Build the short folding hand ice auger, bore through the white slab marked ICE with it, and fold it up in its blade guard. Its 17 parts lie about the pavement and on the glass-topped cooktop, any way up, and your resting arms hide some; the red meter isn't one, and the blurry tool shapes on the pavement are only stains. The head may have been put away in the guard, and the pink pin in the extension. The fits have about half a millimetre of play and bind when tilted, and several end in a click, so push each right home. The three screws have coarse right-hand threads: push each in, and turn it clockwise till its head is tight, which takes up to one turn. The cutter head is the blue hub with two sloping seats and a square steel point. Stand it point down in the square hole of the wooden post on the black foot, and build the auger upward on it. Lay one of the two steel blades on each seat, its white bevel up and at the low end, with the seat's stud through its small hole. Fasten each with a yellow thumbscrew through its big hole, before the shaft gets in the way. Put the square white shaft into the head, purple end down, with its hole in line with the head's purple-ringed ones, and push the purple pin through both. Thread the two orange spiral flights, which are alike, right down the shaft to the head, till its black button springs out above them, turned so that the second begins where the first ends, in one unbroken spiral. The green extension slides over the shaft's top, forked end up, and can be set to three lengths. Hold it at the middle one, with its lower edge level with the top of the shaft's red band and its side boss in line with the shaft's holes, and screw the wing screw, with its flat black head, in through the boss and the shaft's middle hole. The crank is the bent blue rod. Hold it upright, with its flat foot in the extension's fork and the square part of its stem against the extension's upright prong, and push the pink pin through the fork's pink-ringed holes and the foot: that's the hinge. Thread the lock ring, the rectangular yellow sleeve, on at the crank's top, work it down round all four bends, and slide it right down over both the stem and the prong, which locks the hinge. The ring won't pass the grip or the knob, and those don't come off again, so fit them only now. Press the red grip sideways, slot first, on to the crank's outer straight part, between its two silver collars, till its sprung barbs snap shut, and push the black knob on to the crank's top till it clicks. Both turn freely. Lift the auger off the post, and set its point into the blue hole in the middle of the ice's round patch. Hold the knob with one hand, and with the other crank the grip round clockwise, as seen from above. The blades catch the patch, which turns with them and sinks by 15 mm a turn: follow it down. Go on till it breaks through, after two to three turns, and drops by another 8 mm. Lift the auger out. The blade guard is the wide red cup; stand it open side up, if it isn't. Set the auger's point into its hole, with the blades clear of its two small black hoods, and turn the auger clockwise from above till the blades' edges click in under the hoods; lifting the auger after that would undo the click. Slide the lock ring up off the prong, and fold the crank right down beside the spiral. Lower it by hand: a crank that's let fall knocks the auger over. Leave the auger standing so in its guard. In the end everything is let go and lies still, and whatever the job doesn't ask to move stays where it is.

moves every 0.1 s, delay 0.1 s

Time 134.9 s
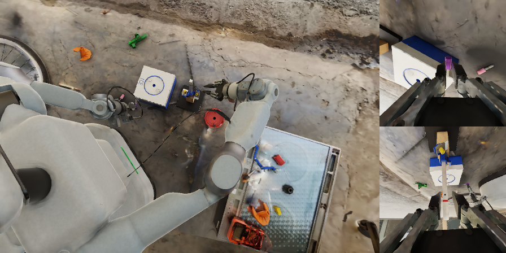C584 R515738321434571526465502406022e520653229 L428783310525595520404527490012e327683315

L568487491501513492490e531530499
L567489495502512492490e535530500
L568491496501512492490
L568493500501512492490
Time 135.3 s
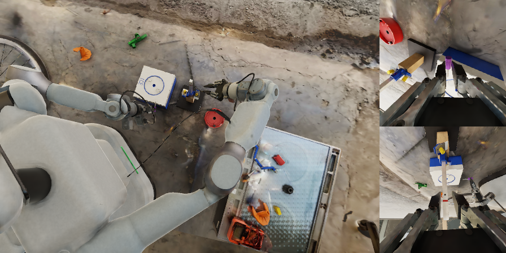C584 R515738321434571526465502406022e520653229 L455778306539591514408538509012e339695316

L568494502501512492490
L565497506501511493490
L563498509501510494490
L552499518501507496490
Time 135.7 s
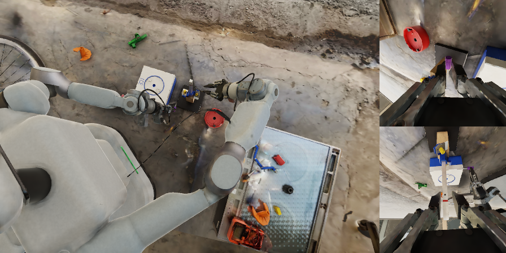C584 R515738321434571526465502406022e520653229 L482776306550586507415547525012e355703317

L541500524501504497490
L521501518
L507500509e507498507
L501500502e503498505
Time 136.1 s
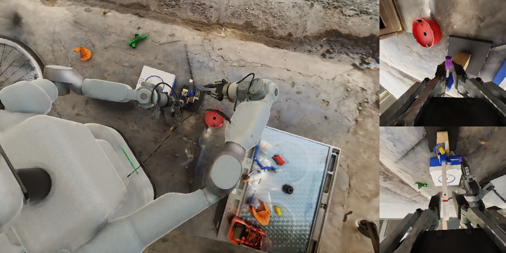C584 R515738321434571526465502406022e520653229 L495776312553584505419550530012e365705320

L501499503
L501499502
L501499502
L501499502
hold
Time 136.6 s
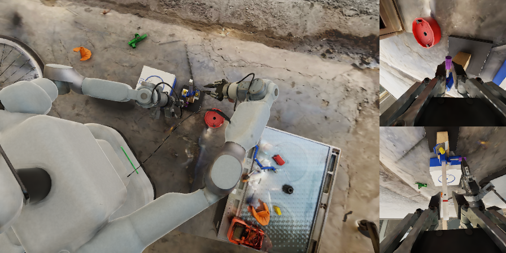C584 R515738321434571526465502406022e520653229 L495776312554584505419550530012e365705321

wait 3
L501500504
L502500507
L502499507
L503498505
